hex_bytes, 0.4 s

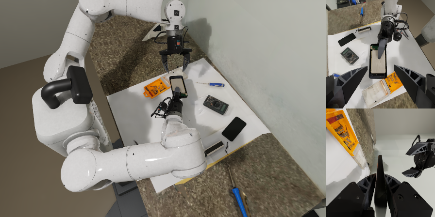R 80 771 560, 12 8 99, 2 -100 8, 14. L 63 684 620, 6 88 -48, -99 0 -14, 79. Camera 919, 0 86 50, 100 0 0

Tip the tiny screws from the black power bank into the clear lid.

82D7D591889D7D1A37FFF8017FD7FC800800800002
